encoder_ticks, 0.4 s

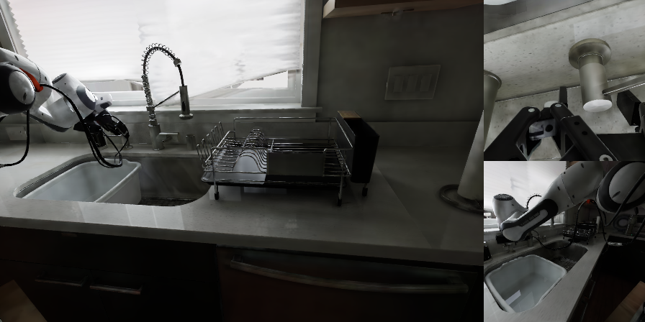R joints 44 49 -4 -67 -28 144 53, 699 541 69, 59 8 -80, -12 99 1, 54. Camera 94 -605 413, 73 56 -40, 59 -81 -5
2545,2601,1998,1289,1732,3684,2656,54

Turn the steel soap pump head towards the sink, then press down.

2555,2654,1989,1373,1735,3631,2673,54
